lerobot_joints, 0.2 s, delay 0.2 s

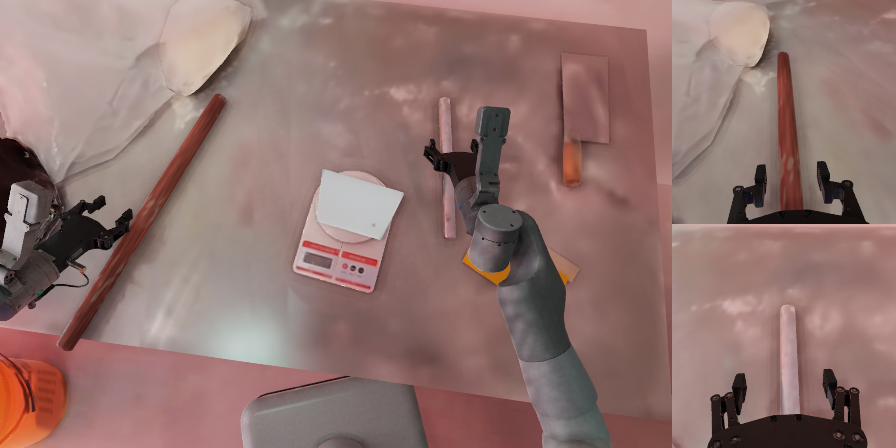R joints 10 28 -6 -103 52 46 -35, 566 -327 82, 82 -14 -55, -19 -98 -4, 70. L joints -43 68 52 -92 -62 24 -22, 547 274 129, 67 -52 -53, -61 -79 0, 47. Camera 230 -39 877, 28 -6 -96, -20 -98 0
{"right_j1.pos": 9.6, "right_j2.pos": 27.7, "right_j3.pos": -6.2, "right_j4.pos": -102.7, "right_j5.pos": 52.2, "right_j6.pos": 46.2, "right_j7.pos": -35.3, "right_grip.pos": 100, "left_j1.pos": -42.9, "left_j2.pos": 67.6, "left_j3.pos": 52.0, "left_j4.pos": -91.7, "left_j5.pos": -62.2, "left_j6.pos": 23.7, "left_j7.pos": -22.0, "left_grip.pos": 67}

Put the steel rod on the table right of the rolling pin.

{"right_j1.pos": 10.6, "right_j2.pos": 28.9, "right_j3.pos": -8.7, "right_j4.pos": -101.2, "right_j5.pos": 55.5, "right_j6.pos": 46.0, "right_j7.pos": -40.3, "right_grip.pos": 100, "left_j1.pos": -42.9, "left_j2.pos": 67.6, "left_j3.pos": 52.0, "left_j4.pos": -91.7, "left_j5.pos": -62.2, "left_j6.pos": 23.7, "left_j7.pos": -22.0, "left_grip.pos": 68}
